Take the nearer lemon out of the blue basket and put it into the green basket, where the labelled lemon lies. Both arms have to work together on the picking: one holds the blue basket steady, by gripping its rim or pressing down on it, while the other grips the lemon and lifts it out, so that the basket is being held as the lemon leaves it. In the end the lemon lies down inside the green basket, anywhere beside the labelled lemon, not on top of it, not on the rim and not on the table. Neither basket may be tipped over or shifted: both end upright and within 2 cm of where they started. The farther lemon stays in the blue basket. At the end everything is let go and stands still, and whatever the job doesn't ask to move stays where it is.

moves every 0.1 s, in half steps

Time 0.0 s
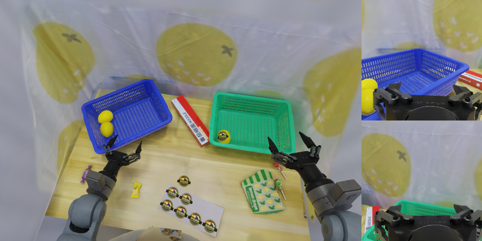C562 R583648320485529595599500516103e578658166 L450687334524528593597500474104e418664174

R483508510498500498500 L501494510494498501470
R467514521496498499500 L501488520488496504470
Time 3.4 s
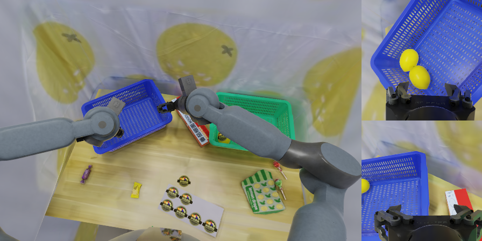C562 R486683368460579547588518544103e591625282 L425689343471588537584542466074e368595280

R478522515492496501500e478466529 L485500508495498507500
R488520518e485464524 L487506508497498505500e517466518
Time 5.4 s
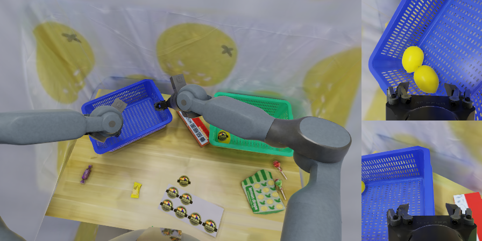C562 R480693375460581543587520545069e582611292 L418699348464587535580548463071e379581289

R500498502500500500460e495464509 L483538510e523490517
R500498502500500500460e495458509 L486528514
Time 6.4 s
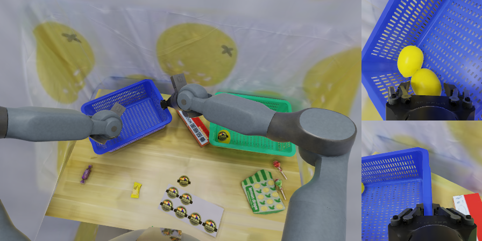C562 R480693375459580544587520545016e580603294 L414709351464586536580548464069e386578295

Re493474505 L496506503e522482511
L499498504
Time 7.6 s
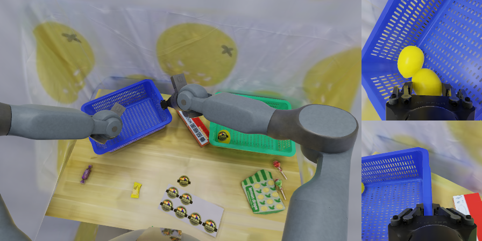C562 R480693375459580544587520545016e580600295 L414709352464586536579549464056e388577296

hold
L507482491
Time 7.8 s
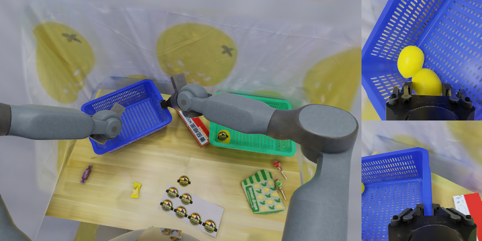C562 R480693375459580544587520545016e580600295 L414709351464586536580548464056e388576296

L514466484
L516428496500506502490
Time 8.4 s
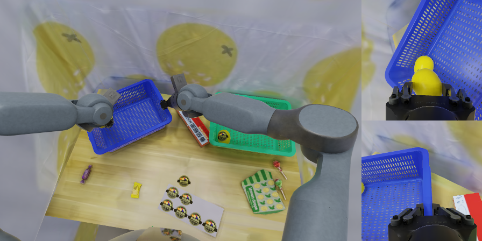C562 R480693375459580544587520545016e580600295 L416685354468587538575547455056e384560286

L485416538504510501490e500442460
L489452524502506500490e511458478
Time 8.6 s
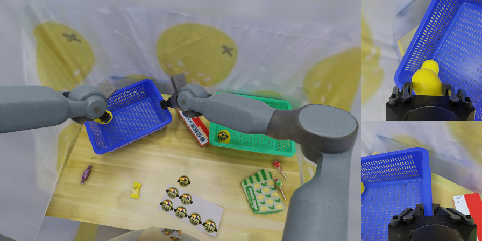C562 R480693375459580544587520545016e580600295 L416679356470587539574547452056e384556282

L490476516
L492496503
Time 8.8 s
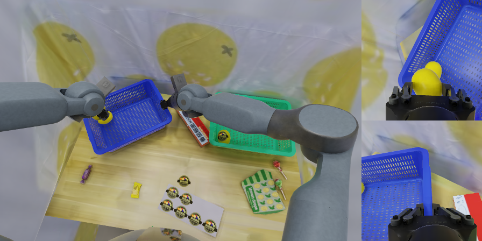C562 R480693375459580544587520545016e580600295 L415678357470587540574547452056e385554282

L497496505
L497494505
L497494505
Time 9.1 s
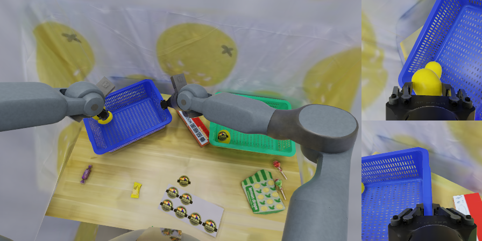C562 R480693375459580544587520545016e580600295 L415677357470587540574547452056e385554282

L497496505
L496498503
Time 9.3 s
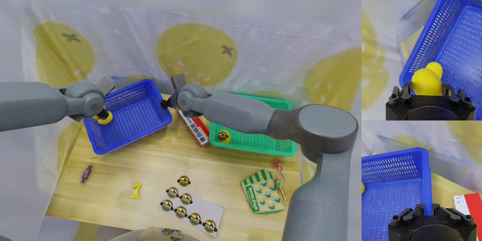C562 R480693375459580544587520545016e580600295 L415677358470587540574548452056e385554282

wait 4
R504496497500500500540 L522500501502500498490
R505490495500500500540 L542498500501502494490
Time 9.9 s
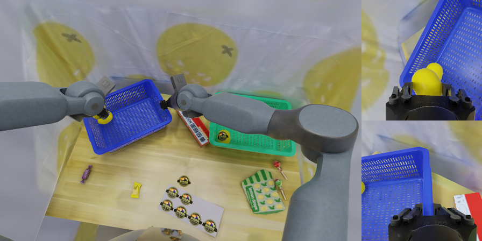C562 R480693374459580543587520545030e580600295 L417676358470586541574548453056e386553282

R516476484500502500540 L568500498500506488490e538474513
R527464476500504500540 L576502495502506486490e546466514
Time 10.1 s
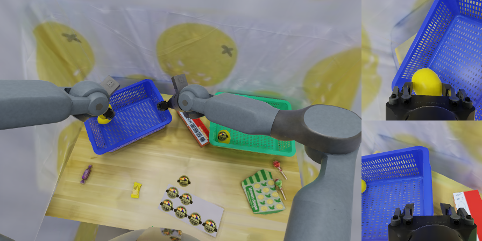C562 R482691372459581543587521544059e582598294 L424677358475588542576544452056e389551283

R526460472500504500540e534462483 L572498498502506488490
R529470460498508500538e535468479 L570500494500506488490
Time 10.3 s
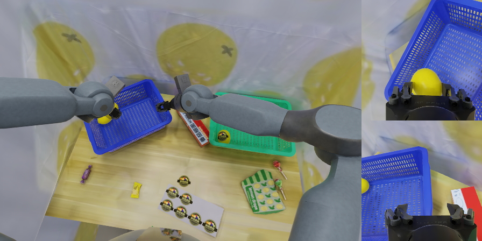C562 R484687369460581543588521542086e586596292 L430676358480588543577541451056e392549284

R535480449496510501523 L576500497502506486490e538480513
R536490440496510501510 L576502495502506488490e546476514
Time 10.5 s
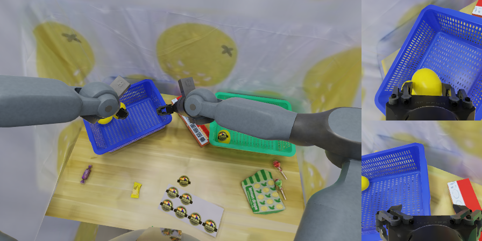C562 R487686364461581543590522538101e590594289 L438676358485589544578538450056e395547285

R532492441496512503500 L572498496503506490490
R529498435494514503500 L576500495500506486490
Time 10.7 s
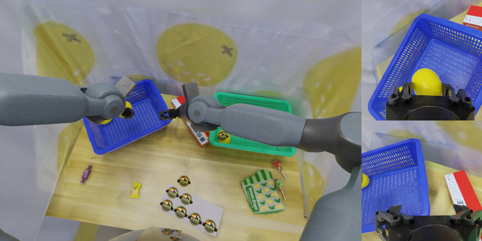C562 R491686358463582544591524533102e594594286 L445676358489589545578535449056e398546286

R527502438494514503500 L576504493500506486490
R524504440494512503500 L574502496500504488490e530496514
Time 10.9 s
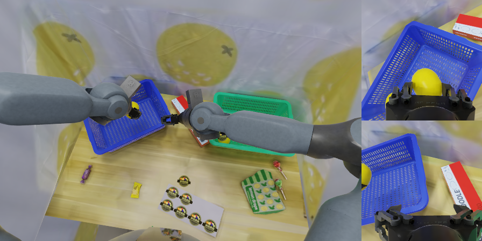C562 R493686352464582544592526528102e598594283 L452676358494589545579532447056e400547288

R528508439494514503500e536524469 L576500495500506488490e533496516
R528510443494514501500e534528469 L574500497502506486490
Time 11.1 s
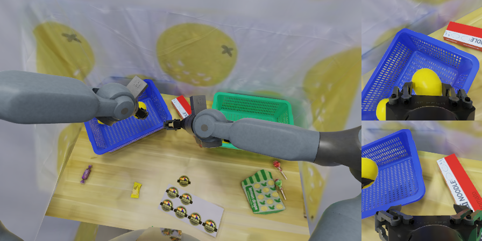C562 R496687346466583544594527523102e601596280 L460675358499589546579529446056e403546289

R522510442494512503500 L572502498502504486490
R521506447494512503500 L576504495500506486490
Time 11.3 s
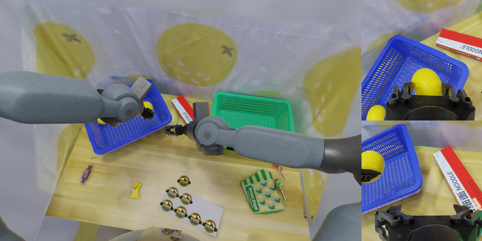C562 R498688341467583544594528518102e604598278 L467675357504588547580525445056e404547291

R525508448494512501500 L576502495500506488490
R523508450494512501500 L574502497500506488490
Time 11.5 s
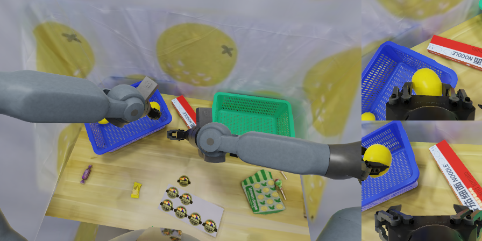C562 R500688336468584544595529514102e606598275 L474675357509588547579522443056e406548292

R525508450494512501500 L576502497500506486490
R523508452494512501500e524520470 L572504496498506486490
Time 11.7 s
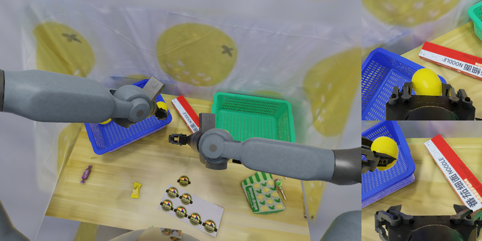C562 R502689331470585543595530509102e608599273 L482675357514587547579518442056e408549294

R524508454494512501500e522520471 L574504496498506488490
R522506456494510501500 L578504497498506488490e512532525
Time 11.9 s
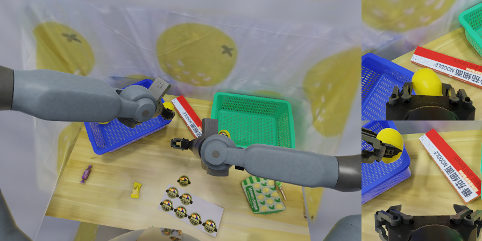C562 R504690326471586542595530505102e610601271 L489675357519587546579515440056e410551296

R523504460496510501500 L576504495498508486490e506536525
R525506460496510499500 L572506496496508486490
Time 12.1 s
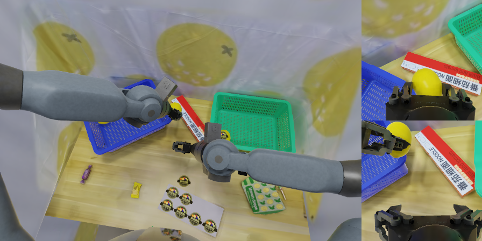C562 R506690323472586542595531501102e611601269 L496676357524586545577511438056e411554299

R524508458494510499500 L574506497496506486490
R523506462494508499500 L576504497498506488490
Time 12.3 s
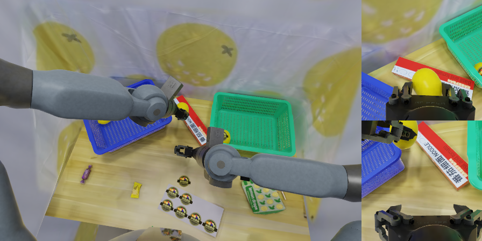C562 R508691319473587541595530497102e613602267 L504676357528586543576507436056e413556300

R525508464494508499500 L574506496498508488490
R525508464493508497500 L576506495496508486490e514540524
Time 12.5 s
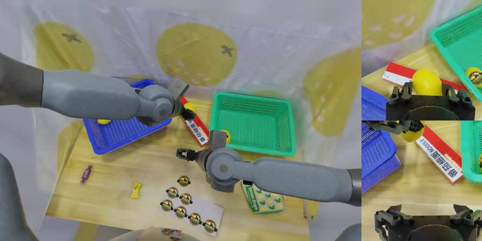C562 R510691316475588540595530494102e614602265 L511676356533585542575504434056e416559302

R525506466493508497500 L572506498496506486490e510544525
R524504468493508497500e513514478 L572506498496506488490
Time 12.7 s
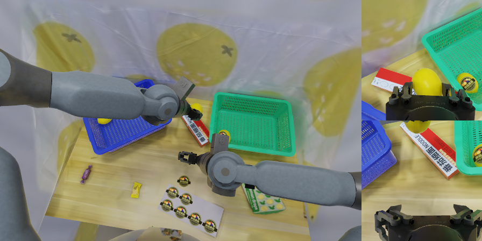C562 R512692312477589539595529491102e615602263 L518677356538584540573500432056e417563305

R526506468493508497500e513514478 L576504497496508488490
R520504469494508499500 L576502497498508486490e519542522
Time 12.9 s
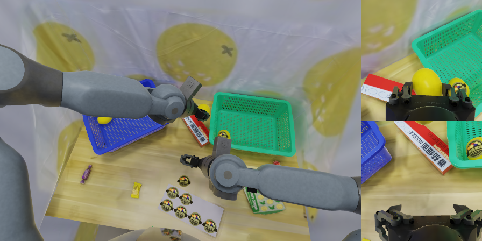C562 R514692309478590537595528488102e616603261 L526677356542582538571496430056e420566307

R522504471493508497500 L573504500498506486490e515550522
R522504471493508497500 L574508496496506486490
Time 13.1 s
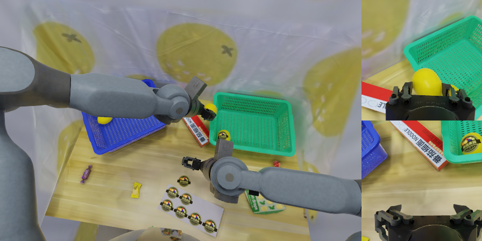C562 R516693306480591536595527485102e617603260 L533677356547580537569492428056e421570308

R522504473493506497500 L576504495496508488490
R522506473493506497500 L574508496496506488490
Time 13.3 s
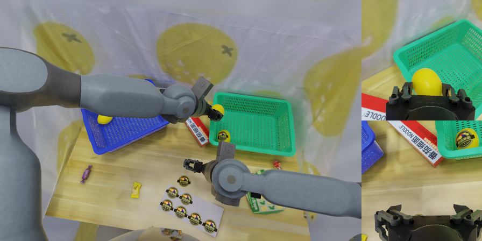C562 R518693304481592534595526482102e618603258 L540678355551579534567489427056e425573310

R524506472493508497500 L574512497498506488490e523562519
R522504473495508497500 L572516496498506488490e519570520
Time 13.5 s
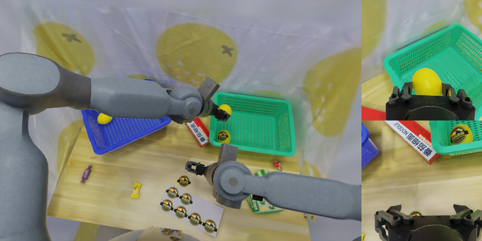C562 R520693301483593532595525479102e619603257 L547679355555577533565486425056e427578312

R522504473495506497500 L568526496495504491490
R520506471493506497500 L568532496497504492490
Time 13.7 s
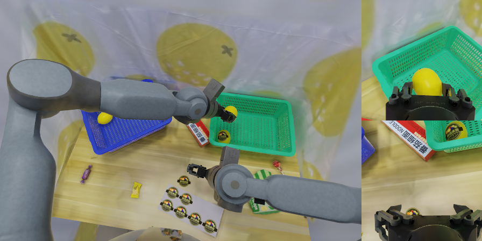C562 R521694298484594531594524477102e619603256 L554681355557576531563484424056e431584313

R522506473493506497500 L564534497499504492490e534566509
R521504475493506497500e509508479 L554544498497504494490e527578508
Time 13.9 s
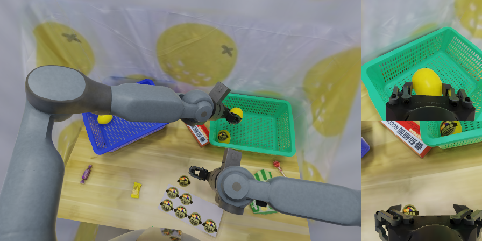C562 R523694296485595529594522475102e620603254 L560685355560574530561482423056e434590314

R522504473493508497500 L548558497
R519502475496506499500 L546558497497500496490
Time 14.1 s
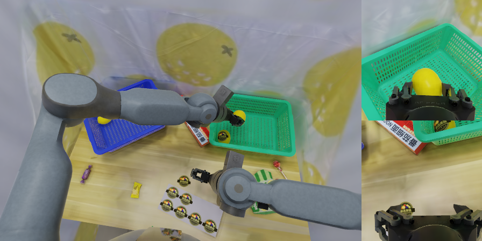C562 R525695293487595528594521472102e621604252 L565690355560574529561481423056e438596314

R517502477496506499500 L538552497e528564498
R517504479495506497500 L526552500e518568495
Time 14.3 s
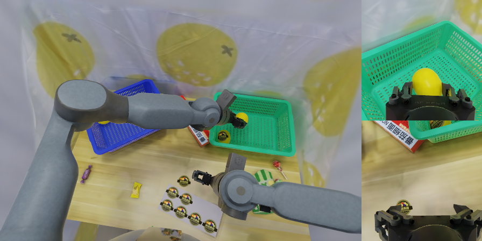C562 R526695291487596527593521470102e622604251 L568695355561574530561481423056e441602314

R521506475495506497500 L524550497
R520504473495506497500 L521544495
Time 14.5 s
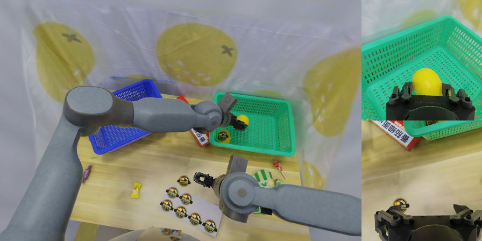C562 R528695289489596525593519468102e622604250 L570700355561574529561481423056e443607314

R519504477495506497500 L516534498
R516502482496504499500 L512530498e503548492
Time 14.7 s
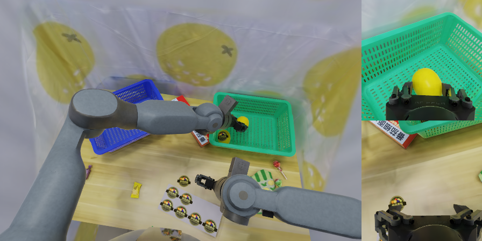C562 R529695287490596524593518467102e623604248 L571703355561574530561481423056e444610313

R516504484496504499500 L512524496e499550492
R512502486 L507522495
